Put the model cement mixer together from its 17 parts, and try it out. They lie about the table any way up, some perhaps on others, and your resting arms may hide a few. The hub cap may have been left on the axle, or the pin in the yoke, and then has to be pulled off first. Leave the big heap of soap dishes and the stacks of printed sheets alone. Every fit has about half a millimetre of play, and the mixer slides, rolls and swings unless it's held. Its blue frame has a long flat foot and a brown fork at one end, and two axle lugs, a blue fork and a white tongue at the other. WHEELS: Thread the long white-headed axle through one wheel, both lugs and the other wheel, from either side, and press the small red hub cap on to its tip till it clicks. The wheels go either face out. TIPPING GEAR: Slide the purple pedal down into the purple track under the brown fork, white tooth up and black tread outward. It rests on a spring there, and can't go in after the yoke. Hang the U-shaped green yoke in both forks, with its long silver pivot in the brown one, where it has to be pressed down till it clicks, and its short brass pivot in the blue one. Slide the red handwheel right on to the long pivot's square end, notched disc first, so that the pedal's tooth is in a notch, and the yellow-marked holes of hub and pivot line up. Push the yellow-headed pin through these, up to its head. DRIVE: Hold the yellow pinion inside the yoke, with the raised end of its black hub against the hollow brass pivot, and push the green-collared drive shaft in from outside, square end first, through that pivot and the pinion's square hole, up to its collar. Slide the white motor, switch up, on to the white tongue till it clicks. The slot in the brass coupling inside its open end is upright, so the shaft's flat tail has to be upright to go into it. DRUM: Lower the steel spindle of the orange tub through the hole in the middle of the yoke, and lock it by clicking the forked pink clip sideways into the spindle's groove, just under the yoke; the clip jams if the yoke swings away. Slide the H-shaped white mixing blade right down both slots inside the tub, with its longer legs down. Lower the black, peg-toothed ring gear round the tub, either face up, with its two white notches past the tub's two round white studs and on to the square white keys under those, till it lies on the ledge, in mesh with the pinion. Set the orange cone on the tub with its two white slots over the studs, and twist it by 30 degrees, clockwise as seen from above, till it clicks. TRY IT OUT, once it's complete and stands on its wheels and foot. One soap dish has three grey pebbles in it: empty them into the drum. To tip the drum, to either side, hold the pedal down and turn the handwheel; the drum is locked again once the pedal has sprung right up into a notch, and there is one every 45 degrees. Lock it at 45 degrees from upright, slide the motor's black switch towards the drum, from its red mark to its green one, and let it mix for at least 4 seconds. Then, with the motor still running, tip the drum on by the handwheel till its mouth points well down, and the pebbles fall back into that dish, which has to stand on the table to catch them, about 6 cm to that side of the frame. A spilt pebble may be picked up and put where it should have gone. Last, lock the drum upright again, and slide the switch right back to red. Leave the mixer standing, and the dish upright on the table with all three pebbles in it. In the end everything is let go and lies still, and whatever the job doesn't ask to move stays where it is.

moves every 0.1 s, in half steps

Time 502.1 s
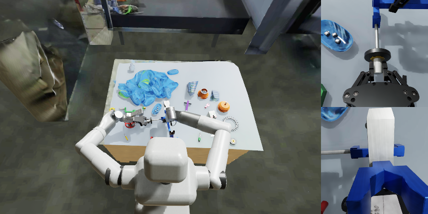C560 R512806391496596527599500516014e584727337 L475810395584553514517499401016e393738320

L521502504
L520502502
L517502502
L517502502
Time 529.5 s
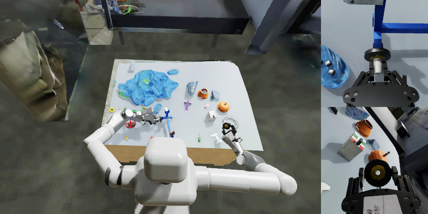C560 R617786372483514598561424522052e628709267 L492810398584552514517499401016e401741326

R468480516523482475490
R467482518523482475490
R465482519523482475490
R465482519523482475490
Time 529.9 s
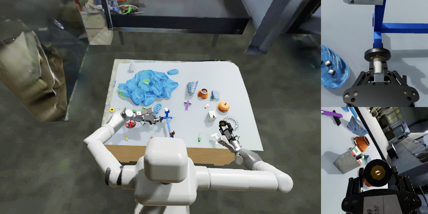C560 R610782375471502596543411515052e628714270 L492810398584552514517499401016e401741326

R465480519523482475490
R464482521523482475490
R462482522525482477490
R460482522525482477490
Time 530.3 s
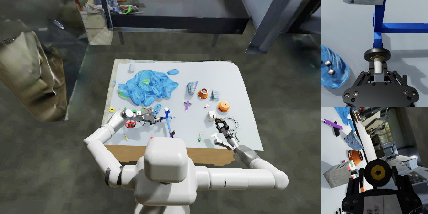C560 R602779378457493590525403504052e627719274 L492810398584552514517499401016e401741326

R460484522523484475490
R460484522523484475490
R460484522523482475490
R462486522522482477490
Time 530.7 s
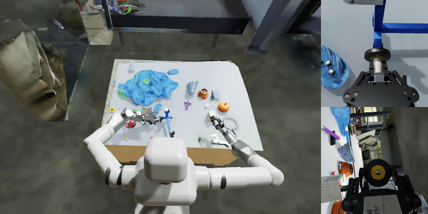C560 R593777382444488582507401490052e627723278 L492810398584552514517499401016e401741326

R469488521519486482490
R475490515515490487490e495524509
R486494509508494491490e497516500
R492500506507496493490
